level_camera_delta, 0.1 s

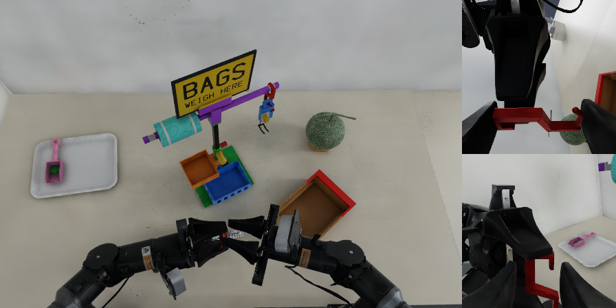R 3 700 161, -96 8 26, 28 26 92, 35. L -20 720 156, 97 7 25, 1 96 -28, 67. Camera 1046, 0 90 43, 100 0 0

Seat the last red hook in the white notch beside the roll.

R516500494501500499501 L500500500500500500459
